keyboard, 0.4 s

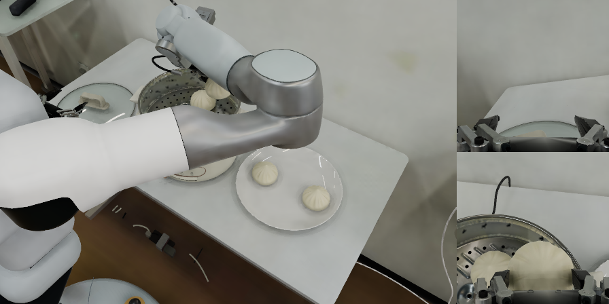R -26 695 841, 26 85 45, 88 -2 -47, 68. L -483 806 917, 33 22 92, 90 23 -38, 90. Camera 966, 0 76 65, 100 0 0

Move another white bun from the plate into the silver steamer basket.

R> a48 r1 w9 k2 q1 j1 x11
